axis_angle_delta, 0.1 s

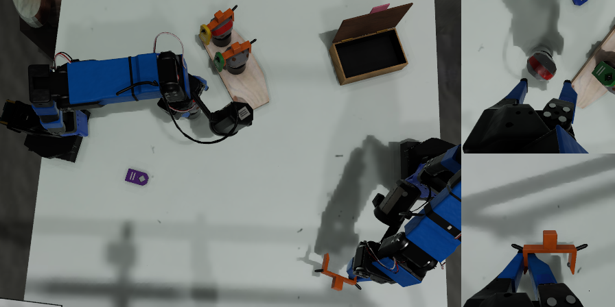R -180 -200 77, -32 19 -93, 25 96 11, 4. L 63 89 90, 1 -5 -100, 90 -44 3, 47. Camera -118 1 722, 16 2 -99, 12 -99 0

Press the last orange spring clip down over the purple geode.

right gripper: 0.0
left position: 0.1 0.0 0.0; rotation: 0.02 -0.05 -1.00 17.8; gripper: 4.8
